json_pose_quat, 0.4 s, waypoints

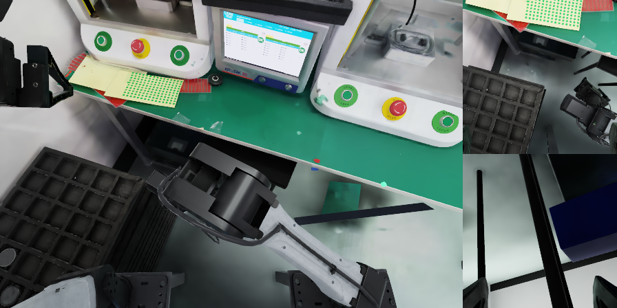R 308 70 -171, 57 -29 -77, 63 75 19, 74. L 273 273 314, 49 1 -87, -2 -100 -2, 98. Camera 53 0 561, 43 -1 -90, -1 -100 0
{"right": {"position": [0.308, 0.070, -0.171], "rotation": [0.341, 0.353, 0.871, -0.028], "gripper": 0.074}, "left": {"position": [0.273, 0.273, 0.314], "rotation": [0.009, -0.968, 0.011, -0.252], "gripper": 0.098}}

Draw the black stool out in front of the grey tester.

{"right": {"position": [0.316, 0.064, -0.199], "rotation": [0.378, 0.255, 0.885, -0.092], "gripper": 0.073}}
